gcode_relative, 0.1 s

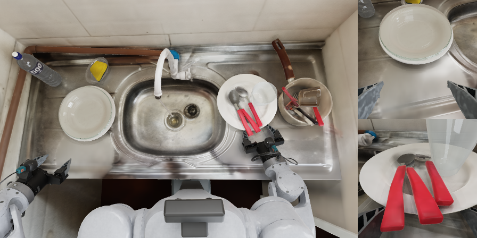R 289 -248 30, 87 20 -44, 23 -97 1, 80. L 172 456 137, 61 -11 -79, -19 -98 0, 83. Camera 150 7 880, 21 4 -98, -1 -100 -5

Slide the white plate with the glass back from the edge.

T1 G91 G1 X-8.2 Y-1.8 Z-0.7 A0.1 B0.0 C-0.1 S79.3
